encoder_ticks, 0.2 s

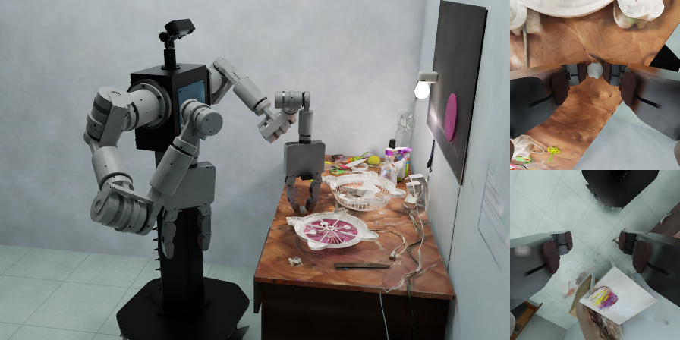R joints 154 -48 -106 -106 90 150 -85, 269 -444 93, -10 2 -99, 68 73 -5, 101. L joints -141 -100 150 -84 -43 115 -16, 492 119 19, 0 1 -100, -85 -53 0, 45. Camera 947 -1678 862, -32 88 -34, 94 34 0
3796,1504,837,838,3070,3751,1081,101,448,911,3753,1096,1562,3353,1871,45

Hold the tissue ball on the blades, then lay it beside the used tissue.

3796,1504,837,838,3070,3751,1081,101,449,910,3756,1097,1564,3352,1870,45
